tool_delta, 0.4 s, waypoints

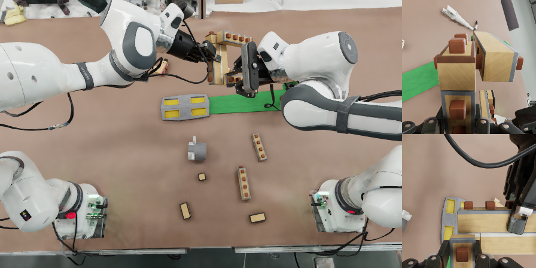R 90 661 432, -60 75 27, -9 -40 91, 31. L 37 652 502, 77 63 7, 62 -73 -28, 31. Camera 1032, -1 94 35, 100 1 0

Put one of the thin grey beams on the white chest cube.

R499502498499500501469 L500496501499500499469
